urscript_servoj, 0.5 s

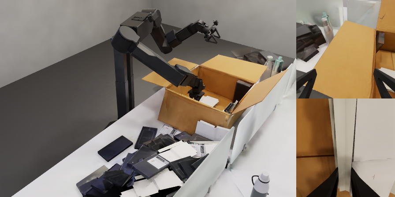R joints -57 -7 112 -54 -67 -3 59, 503 101 33, 6 -3 -100, 95 -30 7, 21. L joints 8 -37 24 110 43 -6 -71, 543 443 387, 85 0 -53, -1 -100 -1, 99. Torso joints 20. Base. Camera 839 -1622 1249, -31 76 -56, 93 38 0
servoj([-0.9916, -0.1299, 1.9580, -0.9391, -1.1721, -0.0505, 1.0304]) # right
rq_move(202) # right
servoj([0.1386, -0.6521, 0.4222, 1.9248, 0.7502, -0.1108, -1.2375]) # left
rq_move(2) # left
set_torso([0.020])
set_base([0.000, 0.000, 0.0000])

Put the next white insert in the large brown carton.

servoj([-0.9916, -0.1300, 1.9554, -0.9391, -1.1721, -0.0505, 1.0265]) # right
rq_move(157) # right
